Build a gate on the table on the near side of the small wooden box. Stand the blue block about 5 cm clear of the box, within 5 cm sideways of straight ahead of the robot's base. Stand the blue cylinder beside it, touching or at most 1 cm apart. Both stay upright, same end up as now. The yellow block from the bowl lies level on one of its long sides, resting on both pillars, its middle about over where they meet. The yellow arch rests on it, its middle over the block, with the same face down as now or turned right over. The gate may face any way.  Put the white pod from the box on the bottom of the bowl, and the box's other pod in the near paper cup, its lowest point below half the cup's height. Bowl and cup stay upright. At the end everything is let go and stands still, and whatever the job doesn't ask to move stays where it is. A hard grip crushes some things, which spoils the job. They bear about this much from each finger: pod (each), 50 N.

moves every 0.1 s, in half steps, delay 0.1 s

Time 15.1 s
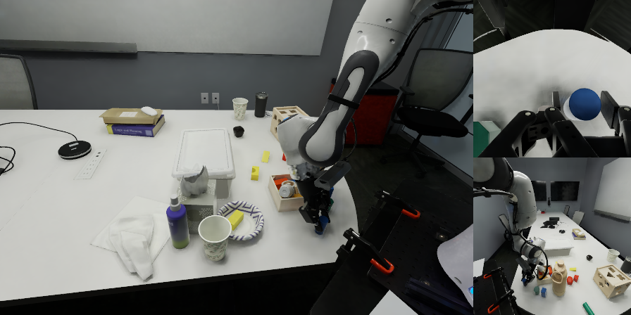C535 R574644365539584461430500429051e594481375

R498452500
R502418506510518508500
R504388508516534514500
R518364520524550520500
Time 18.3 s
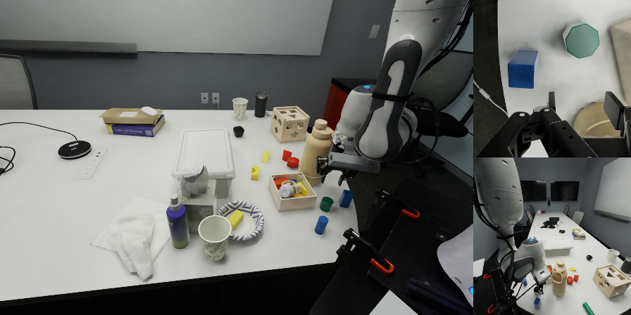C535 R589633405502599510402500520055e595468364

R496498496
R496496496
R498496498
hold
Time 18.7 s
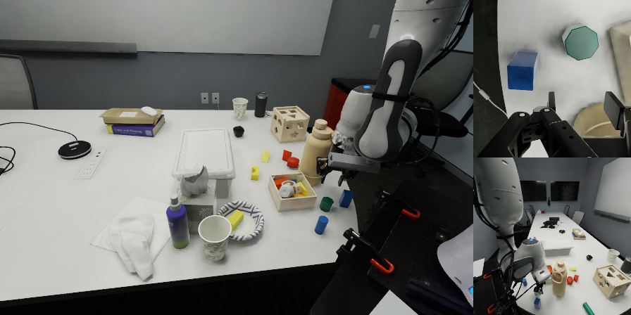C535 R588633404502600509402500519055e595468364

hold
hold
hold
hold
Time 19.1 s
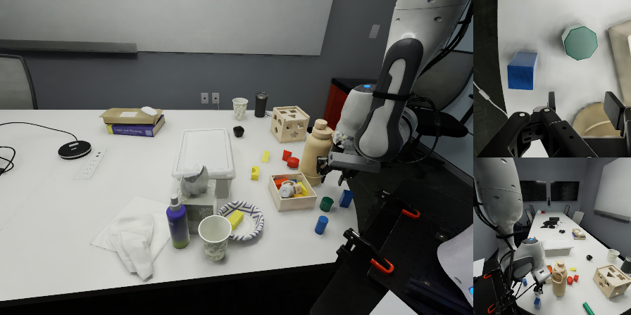C535 R588632404502600509402500520055e596466363

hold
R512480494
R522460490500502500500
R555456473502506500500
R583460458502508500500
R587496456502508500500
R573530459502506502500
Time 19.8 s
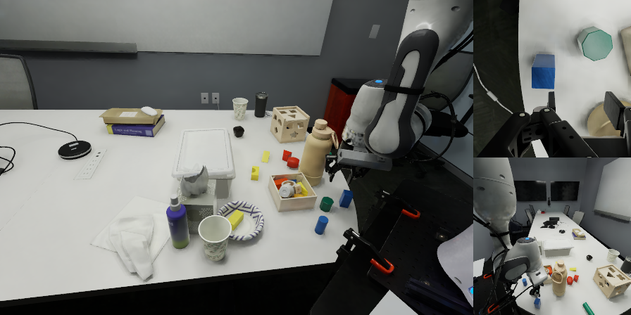C535 R596628400503600509403501523055e598463361

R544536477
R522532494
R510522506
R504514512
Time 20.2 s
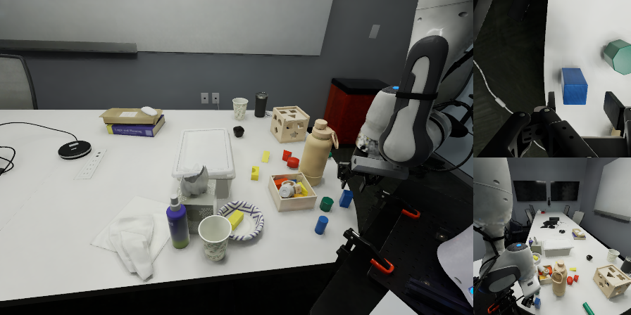C535 R603631394503600507403501525055e600465363

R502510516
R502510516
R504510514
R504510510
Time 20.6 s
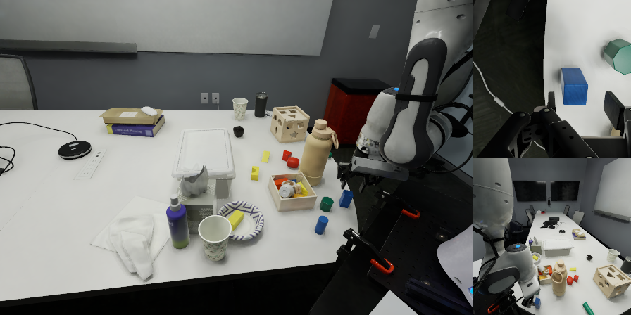C535 R603631395502600509403500525055e599466364

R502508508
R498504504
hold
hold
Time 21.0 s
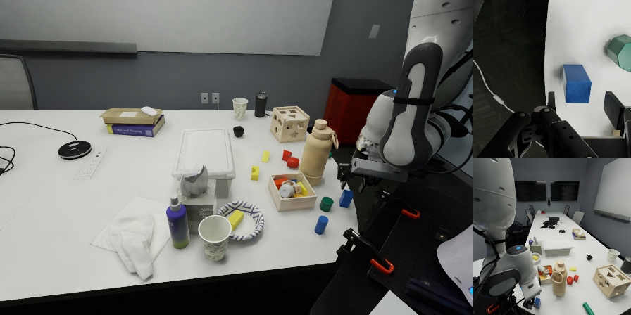C535 R603633396502600510403500525055e599467365

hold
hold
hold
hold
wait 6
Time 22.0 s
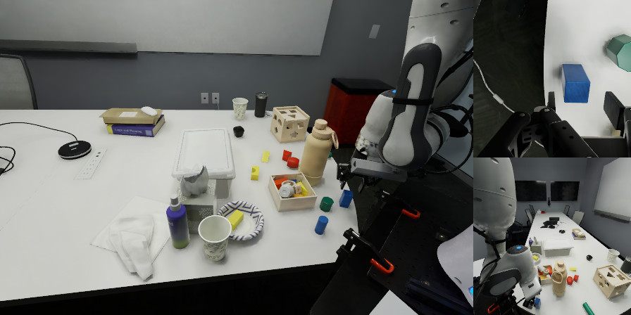C535 R603633397502599510403500525055e598468366

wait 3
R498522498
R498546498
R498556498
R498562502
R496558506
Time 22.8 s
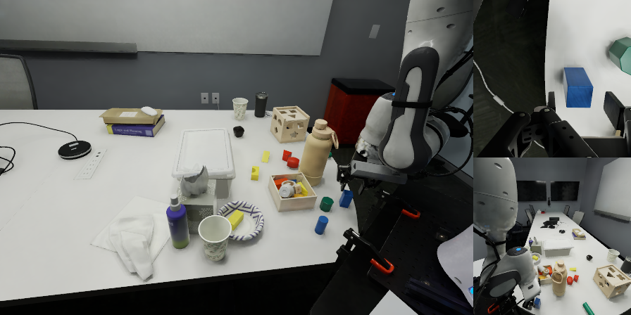C535 R604636395502600509403500525055e597470367

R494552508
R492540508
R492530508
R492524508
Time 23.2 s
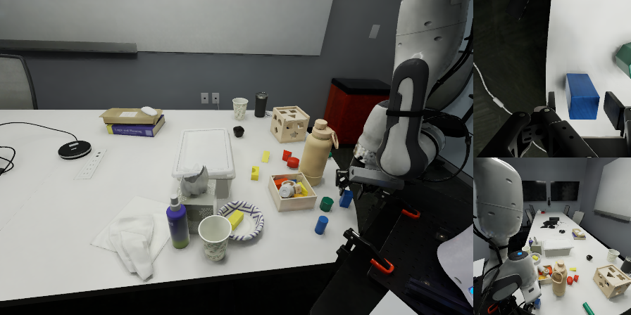C535 R604640396503600509403500525055e595474370

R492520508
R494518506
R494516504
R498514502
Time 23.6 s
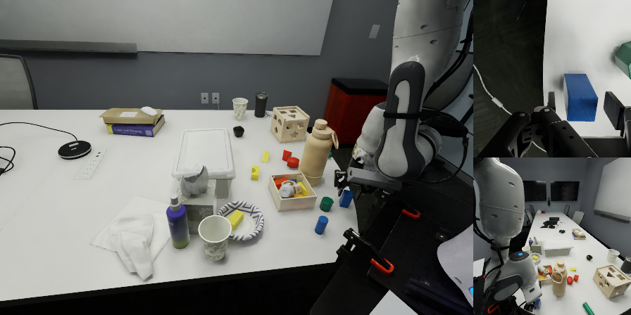C535 R603641396502600510403500525055e594476371

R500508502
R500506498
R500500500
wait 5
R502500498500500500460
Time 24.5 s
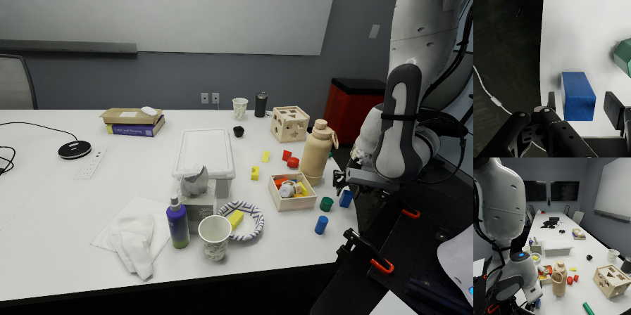C535 R603642397502599510403500525055e594477371

R502500498500500500460
R502500498500500500460
R502500498500500500460
R502500498500500500469
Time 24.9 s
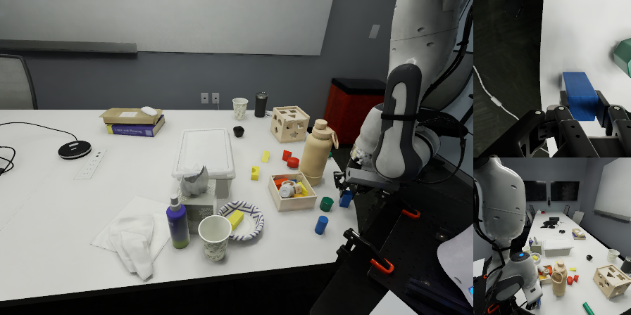C535 R603642397502599510403500525031e594477371

R502500498500500500471
R502500498500500500471
R502500498500500500471
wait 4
R500474498
R500446498
R498408500500492500490
R494370506500484500490
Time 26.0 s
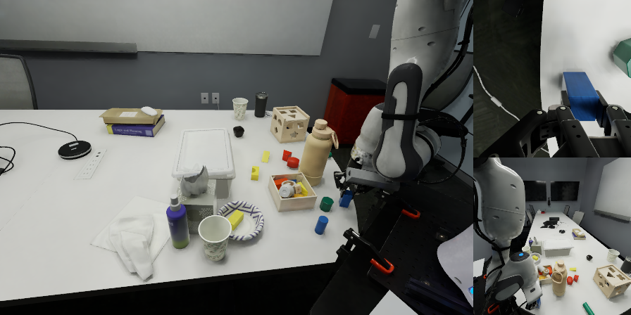C535 R602640397502599510403499525029e596473369

R468342505500462500490
R444326501500442500490
R408348478500428498490
R385374458500422498490
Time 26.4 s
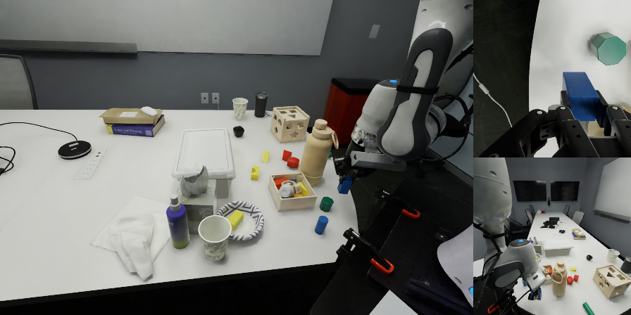C535 R594622399499599510400499502029e602459358

R371426434500418498490
R367466418500418496490
R382512408500418496490
R390542404500418494490
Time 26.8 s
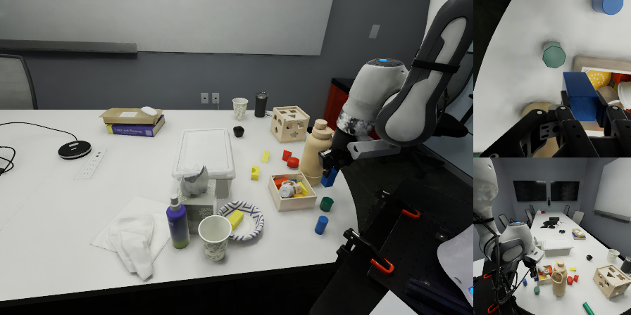C535 R574615389494599509407498462029e601453347

R424578409502424496490
R456606415502430498490
R487616448504452498490
R506616476504470496490
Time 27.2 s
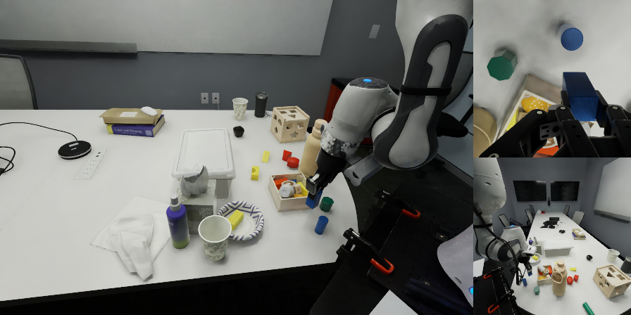C535 R563624374492599506423497436029e586459347

R510594506506484496490
R504570520506490498490
R498540526506494500490
R494516526506496500490
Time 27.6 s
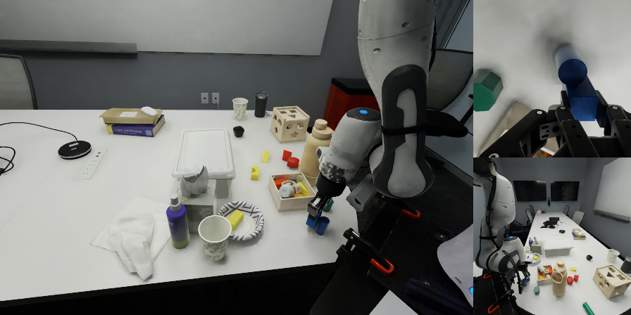C535 R566638370493600505429498430029e570474350

R490500522506496500490
R490492520506496500490
R490490518506496500490
R492490518504496500490
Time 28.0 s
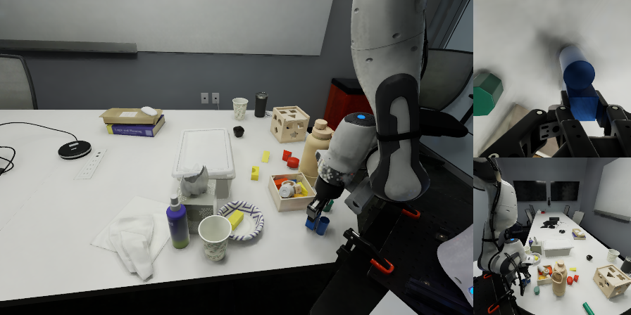C535 R566641371493600505429499430029e568477351

R492490514
R494492508
R498492504
R500494500
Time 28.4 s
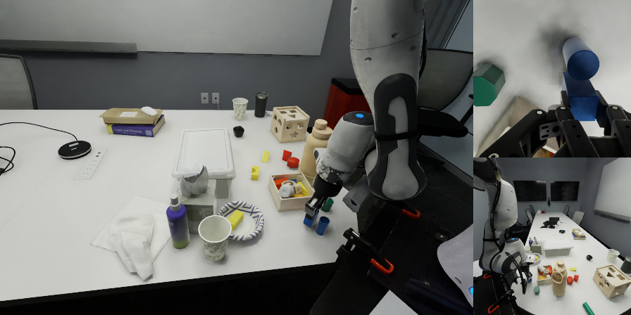C535 R565640373492599507430500429029e568477350

R502494498
R502496498
R504496496
R504498496
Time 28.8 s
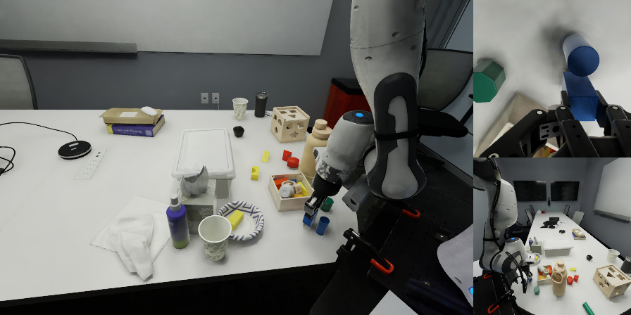C535 R564640373492599507430500429029e568477350

R504498494
R504498494
R504498496
R502500496
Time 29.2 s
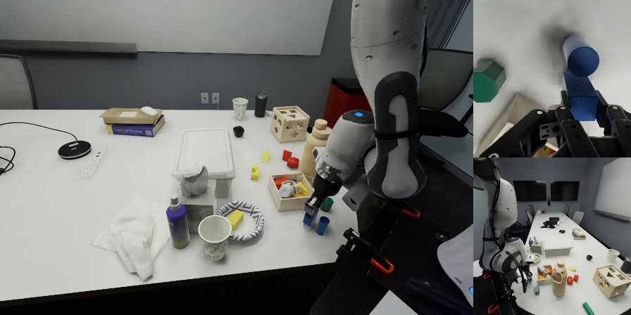C535 R564639373493599507430500428029e568476350

hold
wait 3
R508502496
R514504490
R512510490
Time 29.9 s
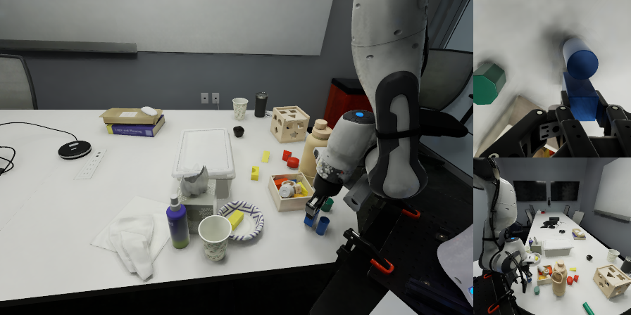C535 R565639372493600507430500428029e568476350

R508514494
R502516500
R500518502
R498518504
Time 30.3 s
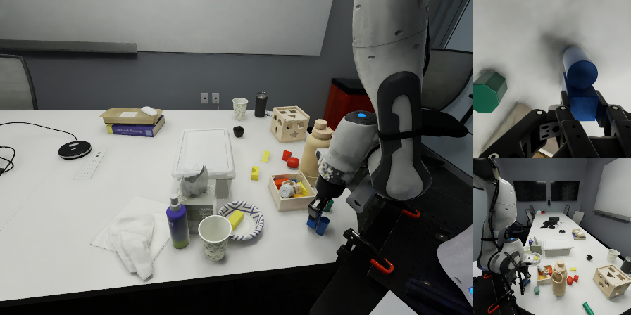C535 R567640371494600506430500429029e568476350

R498518504
R496516506
R496514506
R494514506e496518514
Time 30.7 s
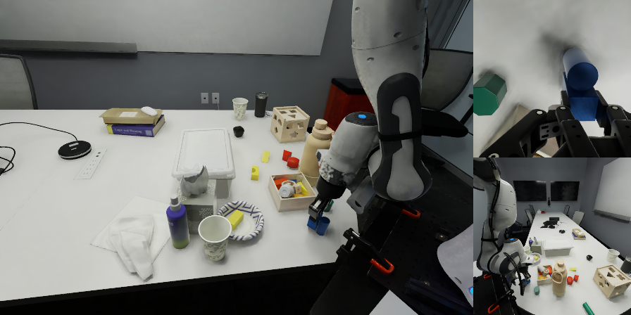C535 R567640371494600505430500429029e568477350

R494514506e498518514
R496514504502500504521
R496510500502500502521
R498506500502500502521
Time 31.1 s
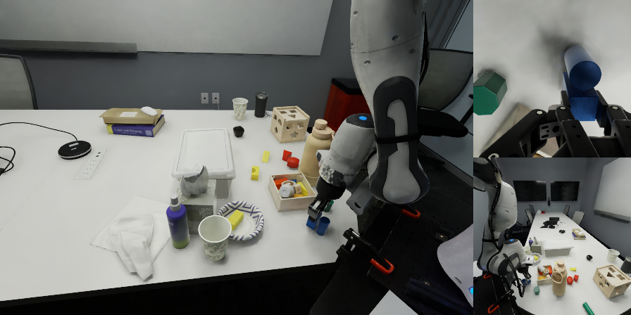C535 R567641371493600507430500429033e568478351

R496502502500500500514
R494474502500502500505e528464499
R494446502498506500500
R468422501492526496500
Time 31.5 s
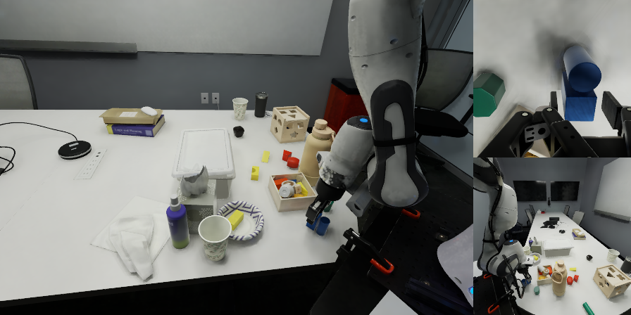C535 R566641372492599507430499429051e570477352

R446404495484548492500
R410404492478566490500
R388412496476574490500
R376434500476580492500
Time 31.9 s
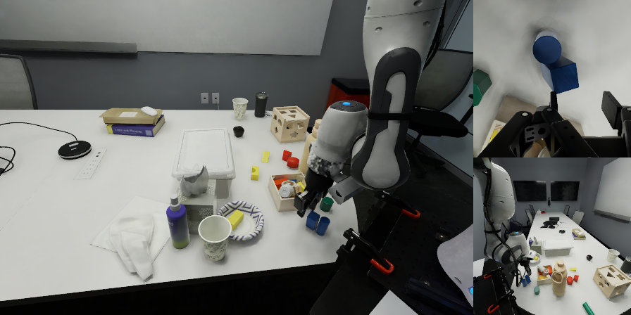C535 R553632371495600499414495450051e580466352

R376456500474582492500
R374480494472582493500
R370496490470582495500
R366514490470582499500
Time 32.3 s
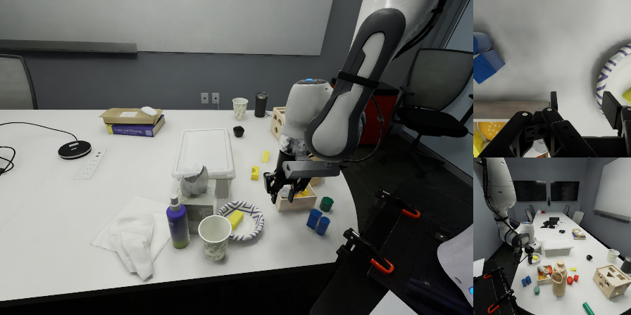C535 R533625372493599489401492489051e587463354

R362526487470582501500
R364544488470580505500
R366556488468580507500
R396572488474568506500
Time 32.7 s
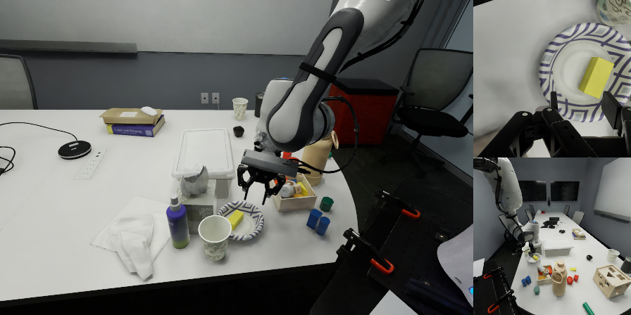C535 R515626371484597482404489525051e584469358

R422582493480556506500
R456568493486536502500
R476546492490520500500
R486522494494512500500
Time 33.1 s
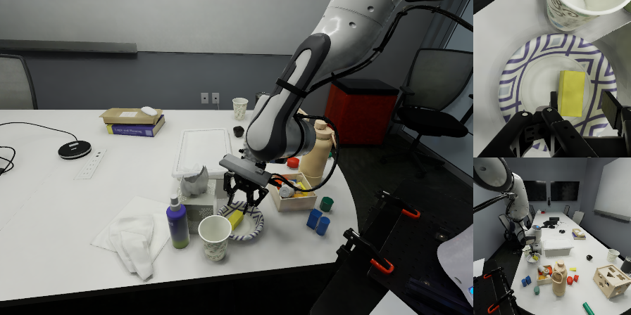C535 R505637371475594478414489550051e579480365

R490506494496508498500
R494500492496506498500
R496500488
R500502488
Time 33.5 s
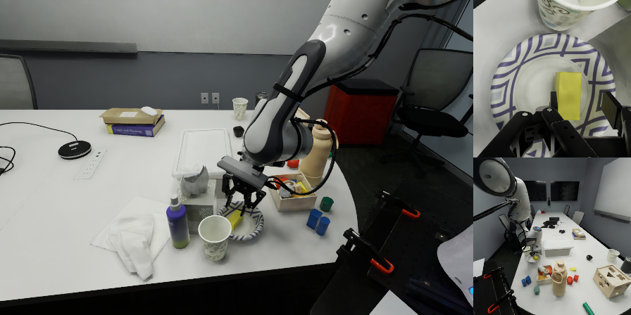C535 R503637371474594478415488552051e579483366

R502502490
R504504492
R504502494
R504502496
